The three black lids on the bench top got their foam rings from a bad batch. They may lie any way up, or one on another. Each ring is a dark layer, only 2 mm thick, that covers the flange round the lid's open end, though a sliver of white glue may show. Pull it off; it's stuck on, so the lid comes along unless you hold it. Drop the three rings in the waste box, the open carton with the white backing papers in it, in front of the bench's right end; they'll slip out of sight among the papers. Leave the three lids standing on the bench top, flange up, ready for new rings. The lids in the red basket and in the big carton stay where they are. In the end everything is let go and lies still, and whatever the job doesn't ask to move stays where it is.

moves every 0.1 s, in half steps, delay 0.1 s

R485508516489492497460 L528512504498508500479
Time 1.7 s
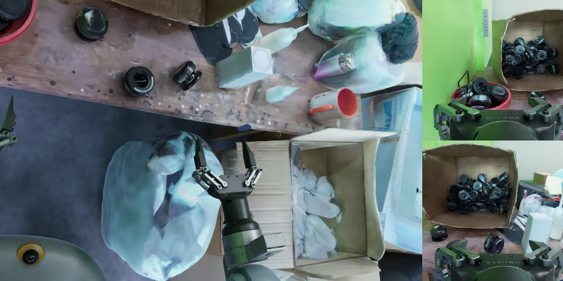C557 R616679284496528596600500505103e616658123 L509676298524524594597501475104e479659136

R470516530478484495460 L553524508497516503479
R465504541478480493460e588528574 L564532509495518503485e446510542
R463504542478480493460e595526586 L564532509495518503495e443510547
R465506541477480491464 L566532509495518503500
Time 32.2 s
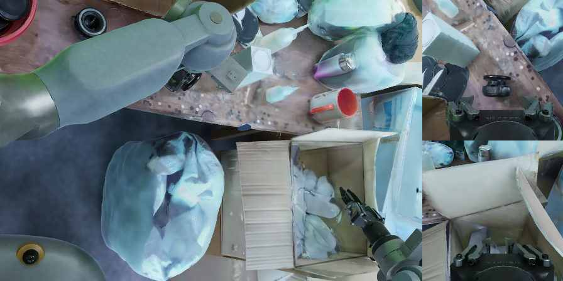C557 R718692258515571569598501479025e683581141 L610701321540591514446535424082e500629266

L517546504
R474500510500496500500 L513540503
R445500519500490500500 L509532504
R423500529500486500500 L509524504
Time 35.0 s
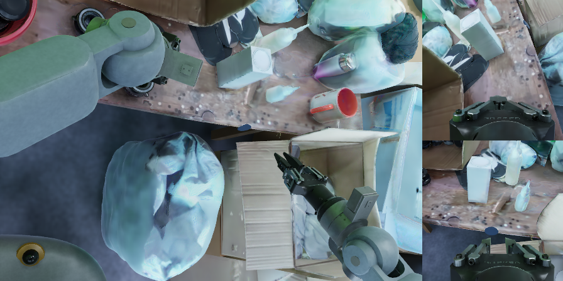C557 R665692278493574567599499510025e689585156 L601694323561575525485542411000e477642254

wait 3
R476498518500492500500 L491506506493486496540
R453496534500486500500 L484510512486472491540
R441492545500484500500 L481514509483466490540
R447492544500484498500 L483512508485468489540
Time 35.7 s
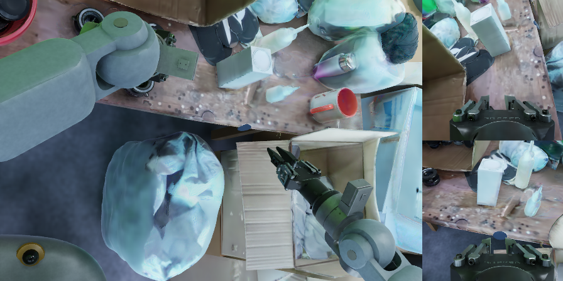C557 R658692282489574566599500517025e690587160 L599695325561574529499537407033e477645252

R447490546500484500500 L485510508483468490540
R447490544500484500500 L482510511484468492531
R449492545500484500500 L476512512484466494516
R448494548500484500500 L464516521485462495506e461406551
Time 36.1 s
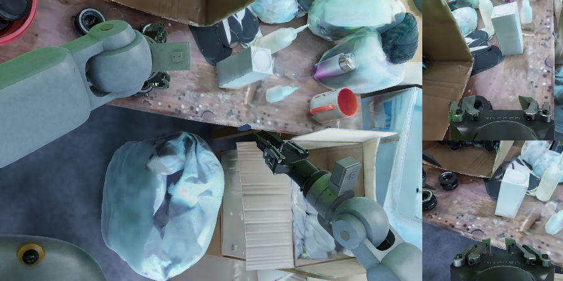C557 R646690290481575564596500529025e691590169 L598696327561572533523524406078e474644252

R452494549500486498500 L460520520485462495500e476446526
R452494549500486500500 L469516516486468495500
R453494551500484500500 L485508508488476495500
R455496552500484498500 L489510505491482496500e499496502
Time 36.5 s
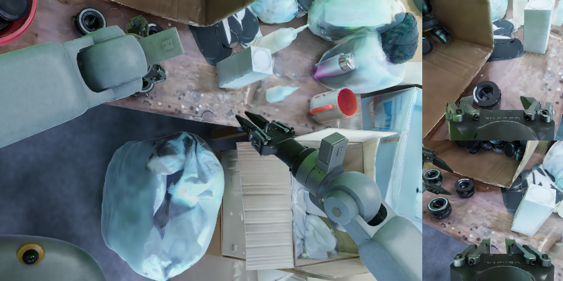C557 R635690299474575560592500540025e691594181 L591699331555573540547513413082e469634257

R456496556500484500500 L490510502493484496500
R456498556500484500500 L489506505493484496500
R460500557500484498500e487524559 L490506502490484494500e497492503
R458498555500484500500e483524560 L492506502491484496500e498482509
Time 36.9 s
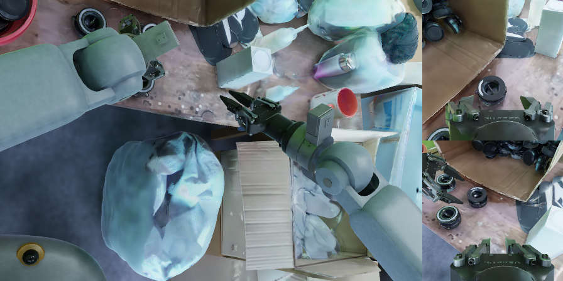C557 R624689309467576556586500551025e689597194 L589701332552574543559505419082e469635257

R460502557500486500500 L486506510495484497500
R464506556500486498500 L487506507493484496500
R463502558500484500500 L494506499495492497500e496482509
R464504556500484500500 Le496466519
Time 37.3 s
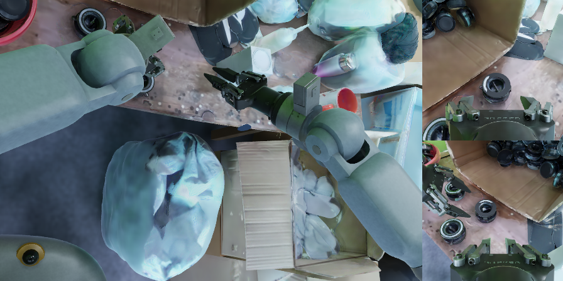C557 R615689320460576551579500562025e685600206 L587702333550574544567499426082e469634257

R484502537500494498500 L495500503
R485502530500494498500 L496500501
R477504534500490500500 L498502499e499468515
R474502537500490500500 Le499458521
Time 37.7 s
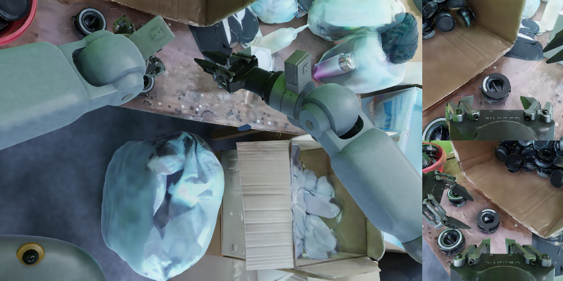C557 R609690327456576548574500568025e681601215 L587702333550574544567499426082e469630259

R493502522e485486530 L495498503
R496502519500498500500e488484526
R492502518500496498500 L497504497
R486500520 L500502498e503456520
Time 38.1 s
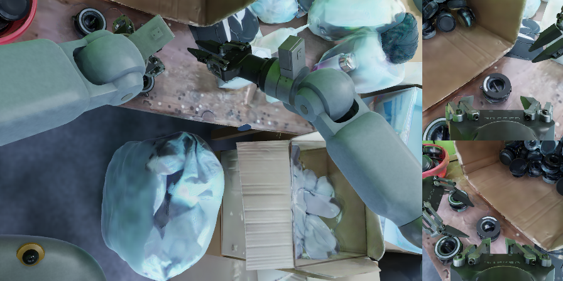C557 R606690332454576545571500571025e678600222 L587702333550574545567499426082e469625261

R490500517500496500500 Le506450523
R493502514 L497498505
R495502515500498500500
R493502514
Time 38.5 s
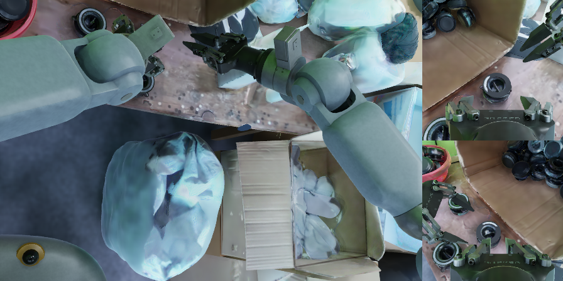C557 R603690334453577544569500573025e676600226 L587702333550574545567500426082e469620264

R493500514500496500500e488488519 Le506462517
R498500507e491488514 Le506464515
R503500505 L497496505
hold
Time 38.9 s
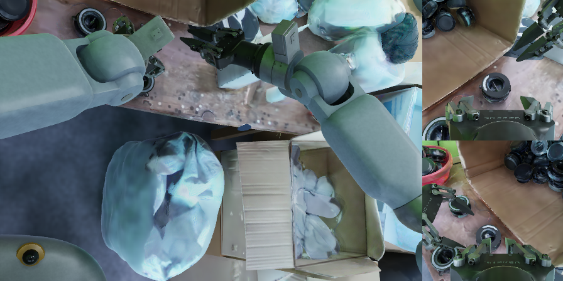C557 R602690336452577543567500574025e674599228 L587702333550574545567499426082e470617265

hold
hold
hold
hold
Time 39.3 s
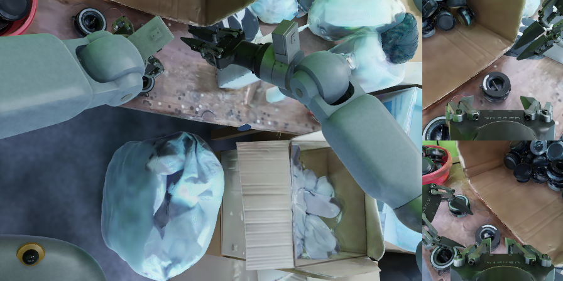C557 R602690336452577543567500574025e674599228 L587702333550574545567499426082e470617265

hold
hold
hold
R490516509500496500500 L513522513498486500500
R480532519500492500500 L527542526498474500500
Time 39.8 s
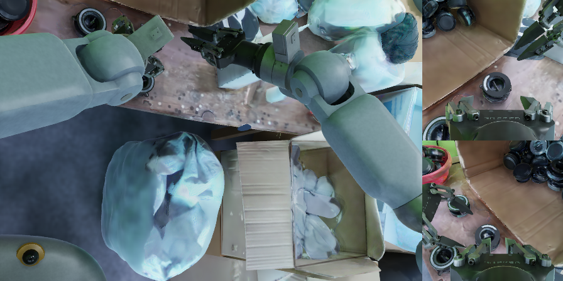C557 R602690337452576543567500575025e673599229 L587702334549574546569499428082e471617266

R478542522500490498500 L532548521498484500500
R485542524500490498500 L520542524
R489542523 L508530527
R491546521 L509526519
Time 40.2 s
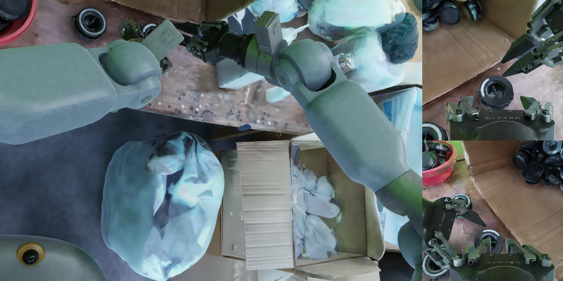C557 R596698341449576539561500579025e667602236 L593710338545575549575499434082e480623267

R495542512 L507522513
R497534505 L505518511e518496506
R503524503 L501512506500500500460e510492506
R502520501 L499504504500500500460
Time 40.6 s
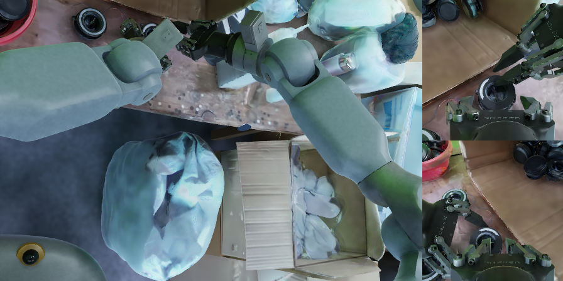C557 R594705343449576539561500579025e663606239 L595714340544575549575499434077e484623267

R502510500500500498475 L499500502500500500460
R503510497498500499475 L500502500500500500460
R505510497498502499485 L500502500500500500460
R503508495500500498490 L500502500500500500460
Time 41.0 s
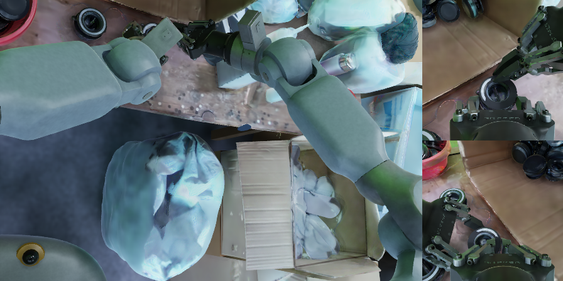C557 R594705344449576539561500579011e662607239 L594714341544575549575499434060e485623267

R502508493500500498490
R502508493500500500490
R503498495
R503490495
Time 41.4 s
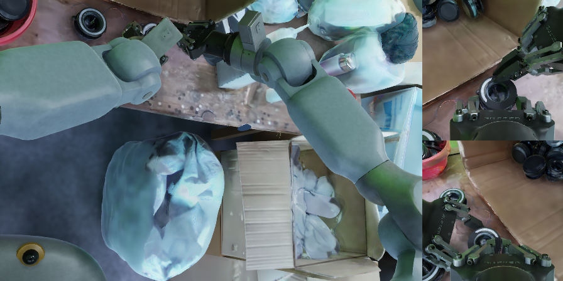C557 R594705344449576540561500579011e662607239 L595714341545575549575499434060e485623267

R501476496
R498462499 L495500503
R508448490 L493500506
R520442487 L497500503
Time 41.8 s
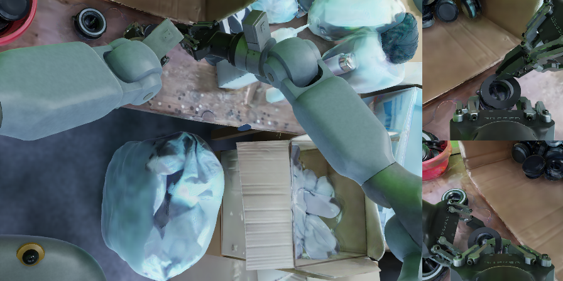C557 R596702342450577539561500579011e664605238 L595714340545575549575498434060e485623267

R516454490e525488475
R512464491e522494478
R509470487
R516474490
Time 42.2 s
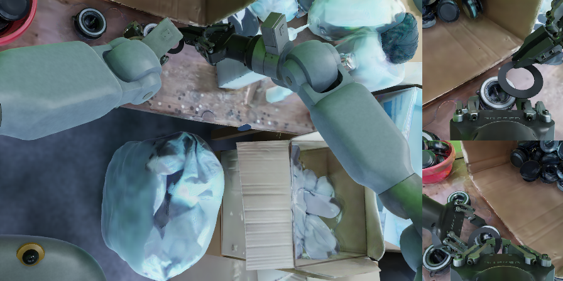C557 R600695339449577539561501579011e669602233 L595714341545575549575499434060e485623267

R511474493
R507478494 Le503490503
R505480497 Le503490505
R506480499
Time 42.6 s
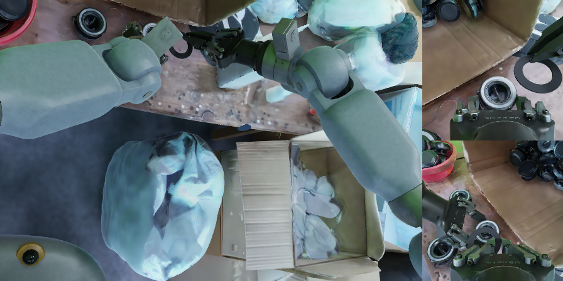C557 R604693337449577539561501579011e672600230 L594714341544575549575499434060e485622268

R506480499 L503500497
R508482498 L503500497
R503484497 L503500497
R500488500
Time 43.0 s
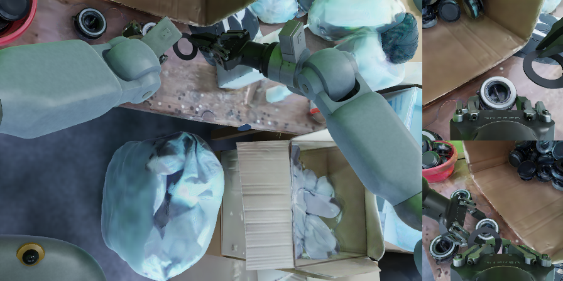C557 R606691335449577539561501579011e674599228 L594714341544575550575499434060e485622268

R497490503
R497490505
R497490505
R497490505
R497492503
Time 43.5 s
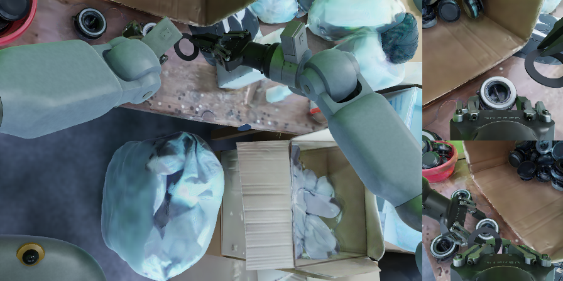C557 R606690335449577539561500579011e674599228 L594714341544575550575499434060e485622268

R497494503
hold
hold
hold
R520490481500506500490 L500498500500500500523
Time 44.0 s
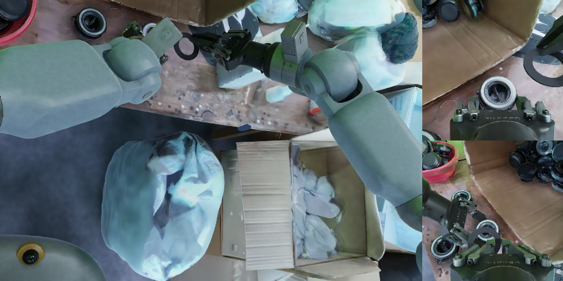C557 R605690335449577539561500579011e675598227 L594714341544575549575499434060e485621268

R538484460500514500490 L500496500500500500523
R547480449500516500490 L489474490500500500520
R536480446500512502490 L479450482500500500507
R535478448500512502490 L476438477
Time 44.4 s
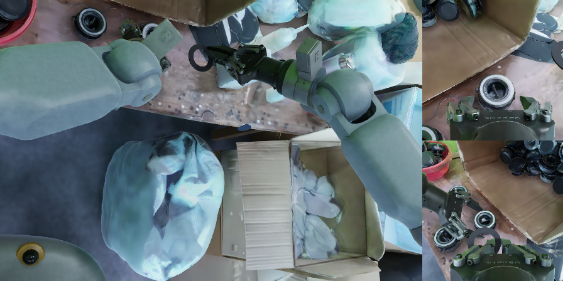C557 R614687328453577544568500573011e681597217 L593712339544575549575499434081e483620268

R539480447500514500490 L478438470
R537478450500514502490 L483454471
R537480448500514502490 L487464480
R539482449502514500490 L488470482
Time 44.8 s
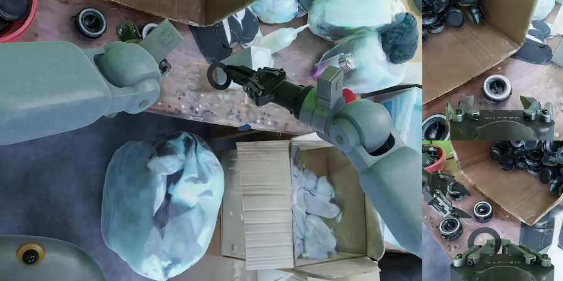C557 R623683318458576550576500565011e687594202 L588702334544575549575499434081e474616267

R537480448502512501490 L485468487
R537478448500514502490 L489474490
R541480449500514500490 L492480494e490476502
R539480449500514502490 L492482494e493474504
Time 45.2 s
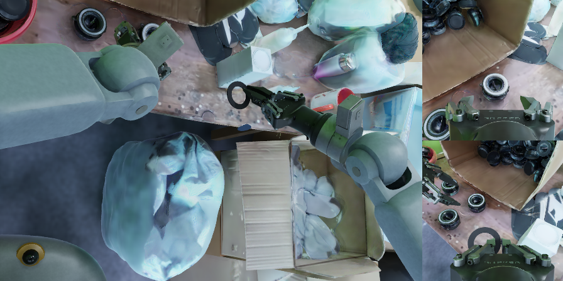C557 R633679308464575555582499557011e691592187 L586698330545575549575498434081e470613266

R542482451500514502490 L489480497
R544482450500514500490 L491484496
R544482452500516500490 L491484496
R544486452502516501490 L491484496
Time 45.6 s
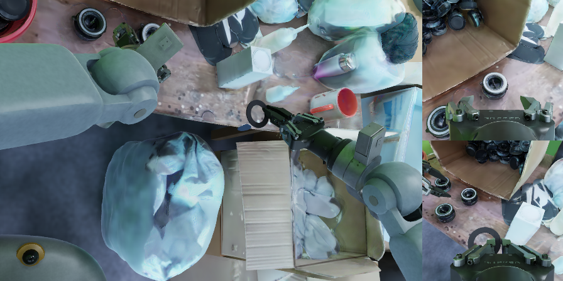C557 R643675298470575559588499547011e691590172 L584695328545575549575498434081e468610267

R546488452502516501490 L491482496
R548494451500516500490 L494488499e497482503
R548498451500516500490 L499492502e501482504
R548500453500518502490 L498494507
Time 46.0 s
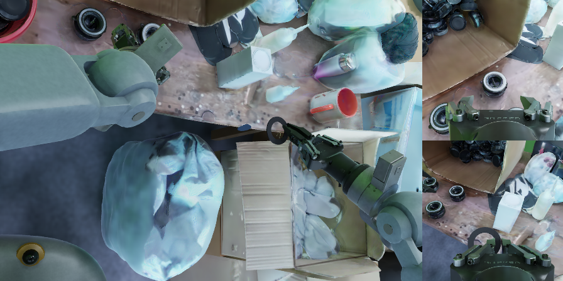C557 R653672289477574563593498536011e689588158 L583693327544575549575498434081e466608266

R553502454499518502490 L501494504
R553504456499516502490 L501496504
R555506456500516500490 L501496504
R555512456500516500490e485470463 L501496504
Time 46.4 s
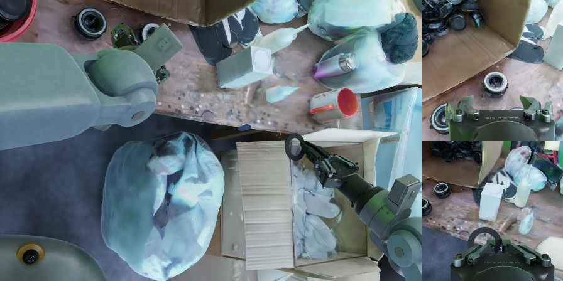C557 R665671281485573566597499524011e686586146 L583693327544575549575499434081e467607267

R554514460500514502490e485468471
R559518461498514500490 Le505486505
R565520464500516500490 Le505486505
R566524466500516500490
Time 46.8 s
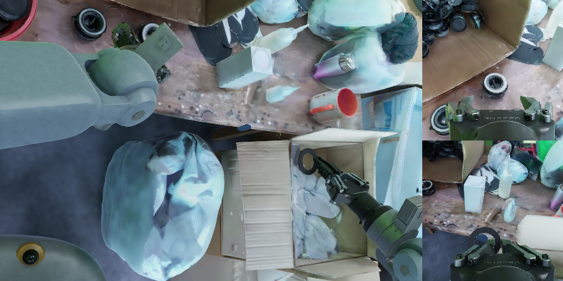C557 R676673274491572569599499514011e683582140 L583692328545575549575498434081e467606267

R566528466498518500490
R565530470498518500490
R565534472500516500490
R567536471500516500490e501486506
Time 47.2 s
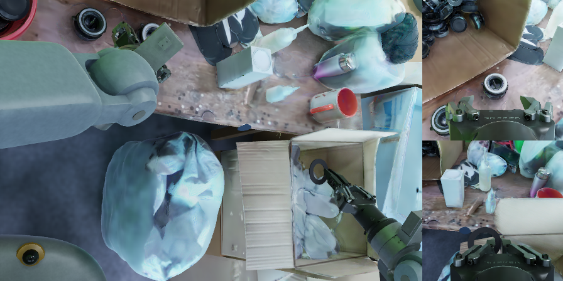C557 R688678268498572570600499503011e681580137 L583692328545575549575499434081e467605267

R567536470498516500490e502486510
R565534472498516500490
R566534476500516500490
R565536472500516500490
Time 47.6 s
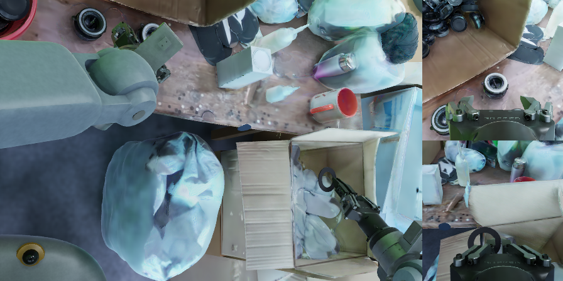C557 R701683264506571570600500492011e682579138 L583693328544575549575499434081e467605267

R565536472498516500490
R565536472498516500490
R566534474500516500490 Le503490503
R540524480500510500490 Le503488503
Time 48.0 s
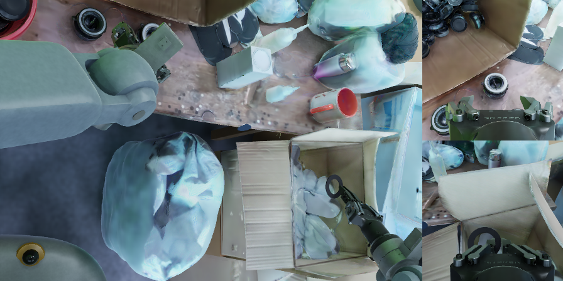C557 R713690259513571570598500481011e683579140 L583693328545575549575499434081e467605267

R516510490498504500516
R501500498498500500516
R494480499500500500513
R487464499e490482484
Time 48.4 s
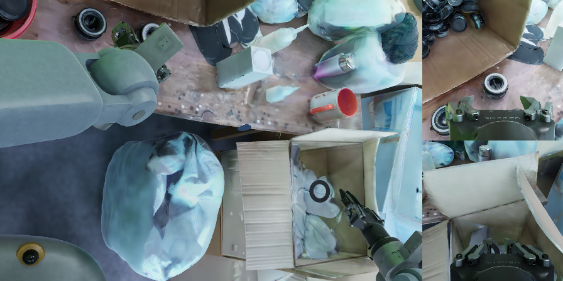C557 R717691257515571569598500478023e683579140 L583692328545575549575499434081e468604268

R484462500e489480482
R487482499
R491486498
R491484498
